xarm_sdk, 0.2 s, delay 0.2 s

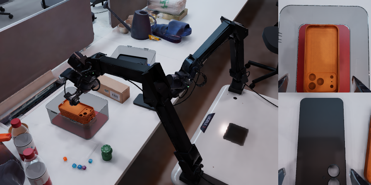R 270 22 40, 55 6 -83, 10 -99 0, 88. L 527 289 145, 49 3 -87, 6 -100 0, 87. Camera -120 866 853, 40 -66 -63, -85 -52 0
right.set_servo_cartesian([269.6, 22.4, 40.2, -179.7, -33.5, 5.8])
right.set_gripper_position(844)
left.set_servo_cartesian([527.2, 288.7, 144.5, 179.7, -29.3, 3.7])
left.set_gripper_position(835)

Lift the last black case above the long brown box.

right.set_servo_cartesian([271.3, 19.7, 39.6, -180.6, -33.9, 5.9])
right.set_gripper_position(850)
left.set_servo_cartesian([526.8, 288.4, 144.3, 179.7, -29.2, 3.7])
left.set_gripper_position(850)
